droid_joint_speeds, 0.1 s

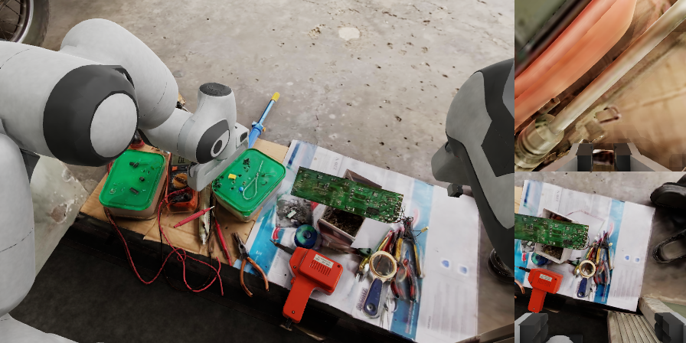R joints -10 -34 -15 -147 -8 112 27, 323 -399 370, -1 3 -100, -3 -100 -3, 78. L joints -11 36 -4 -121 2 147 -33, 510 80 15, -17 2 -98, 86 -48 -16, 15. Camera 6 -100 840, 54 8 -83, 15 -99 0

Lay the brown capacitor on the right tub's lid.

[0.00, 0.00, 0.00, 0.00, 0.00, 0.00, 0.00, 0.00, 0.00, -0.05, 0.00, -0.02, 0.00, -0.03, 0.00, 0.85]
